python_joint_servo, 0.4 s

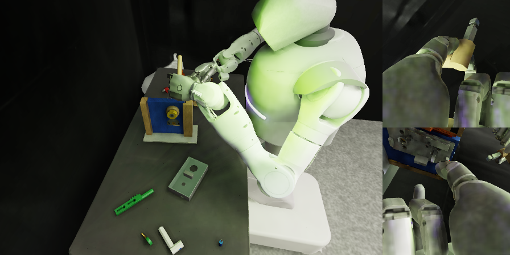R joints -5 -76 68 123 -43 -19 -4, 388 -189 181, 30 88 -36, -76 45 46, 31, tips -51 -70 199, -49 -110 198, -29 -73 101, -9 -76 96, 11 -84 87. L joints 33 -28 64 120 -87 17 -38, 448 -13 337, 14 -88 -46, 99 15 0, 19, tips -43 82 193, -44 111 194, -23 80 98, -2 81 92, 15 86 84. Camera 364 727 826, 4 -70 -72, -100 -5 0
right.servo_j([-0.093, -1.318, 1.192, 2.138, -0.758, -0.331, -0.064])
right.gripper.move(0.031)
right.move_thumb(-0.051, -0.070, 0.199)
right.move_index(-0.049, -0.110, 0.198)
right.move_middle(-0.029, -0.073, 0.101)
right.move_ring(-0.009, -0.076, 0.096)
right.move_little(0.011, -0.084, 0.087)
left.servo_j([0.574, -0.491, 1.114, 2.097, -1.512, 0.305, -0.663])
left.gripper.move(0.019)
left.move_thumb(-0.043, 0.082, 0.193)
left.move_index(-0.044, 0.111, 0.194)
left.move_middle(-0.023, 0.080, 0.098)
left.move_ring(-0.002, 0.081, 0.092)
left.move_little(0.015, 0.086, 0.084)

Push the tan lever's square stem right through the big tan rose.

right.servo_j([-0.031, -1.348, 1.151, 2.108, -0.916, -0.285, -0.154])
right.gripper.move(0.030)
right.move_index(-0.049, -0.111, 0.198)
left.servo_j([0.587, -0.552, 1.079, 2.083, -1.308, 0.165, -0.690])
left.gripper.move(0.000)
